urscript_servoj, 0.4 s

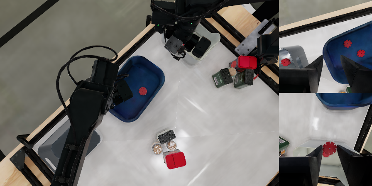R joints -48 103 82 -70 -4 -58, 239 -234 110, -5 6 -100, 98 17 -4, 30. L joints 33 129 118 -73 -6 -42, 270 84 107, 14 -5 -99, -25 -97 1, 37. Camera 140 48 755, 11 -10 -99, -70 -72 -1
servoj([-0.8393, 1.7964, 1.4346, -1.2130, -0.0677, -1.0194]) # right
rq_move(159) # right
servoj([0.5842, 2.2459, 2.0571, -1.2747, -0.1024, -0.7245]) # left
rq_move(137) # left

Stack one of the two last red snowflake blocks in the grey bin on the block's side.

servoj([-0.9520, 1.7024, 1.2729, -1.1617, -0.0262, -1.0810]) # right
rq_move(192) # right
servoj([0.5174, 2.4521, 2.3090, -1.2718, -0.1328, -0.7238]) # left
rq_move(141) # left
